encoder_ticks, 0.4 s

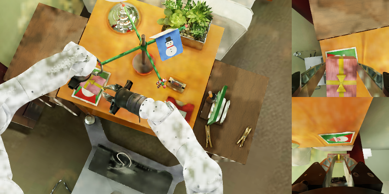R joints -28 -82 -25 -51 -114 13 -24, 442 214 110, 10 87 -49, -99 11 1, 23. L joints 31 -43 -11 -77 -158 -23 77, 456 319 107, 2 19 -98, 99 -12 0, 72. Camera 224 -60 1336, 20 9 -98, 39 -92 0
1727,1120,1765,1470,753,2197,1773,23,2402,1563,1919,1175,254,1781,2922,72

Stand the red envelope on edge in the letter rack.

1772,1227,1740,1305,754,2114,1860,76,2419,1592,1911,1191,239,1791,2900,31
